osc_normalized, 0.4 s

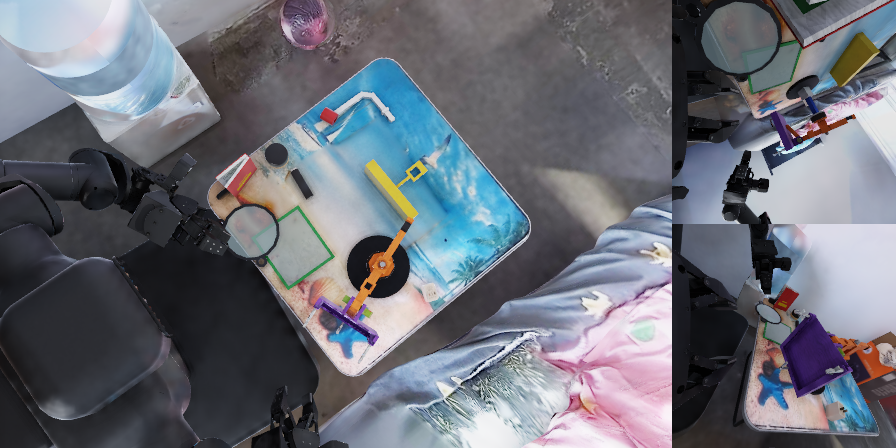R 127 -247 149, 50 71 -49, 37 -69 -62, 59. L 196 103 97, 35 -91 -23, -39 -36 84, 34. Camera 313 -153 1497, 7 9 -99, 78 -62 0

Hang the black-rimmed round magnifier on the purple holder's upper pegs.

[0.000, 0.000, 0.000, 0.000, 0.000, 0.000, -0.15, -0.064, 0.066, -0.038, -0.238, 0.105, 0.130, 0.37]
